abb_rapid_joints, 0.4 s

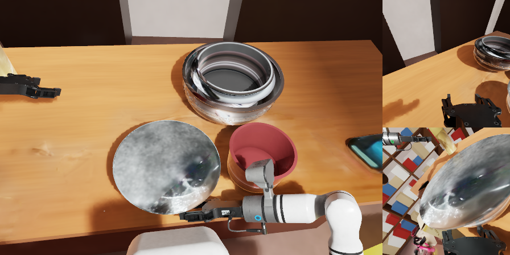R joints 5 112 -77 -120 -96 -93 175, 254 -34 49, 19 85 -49, 62 -49 -62, 62. L joints -45 -68 50 71 110 103 -153, 497 312 226, 65 -41 -64, -53 -85 0, 62. Camera 17 18 686, 61 -8 -79, -5 -100 6
T_ROB_R: MoveAbsJ [4.8,111.8,-76.8,-120.1,-96.2,-93.4,175.5], vmax, fine, tool0;
T_ROB_R: g_MoveTo 61.9;
T_ROB_L: MoveAbsJ [-45.2,-68.4,50.2,71.4,110.0,102.9,-153.3], vmax, fine, tool0;
T_ROB_L: g_MoveTo 62.0;

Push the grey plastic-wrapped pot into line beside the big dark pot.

T_ROB_R: MoveAbsJ [11.4,118.2,-85.5,-122.2,-114.0,-83.4,185.2], vmax, fine, tool0;
T_ROB_R: g_MoveTo 62.0;
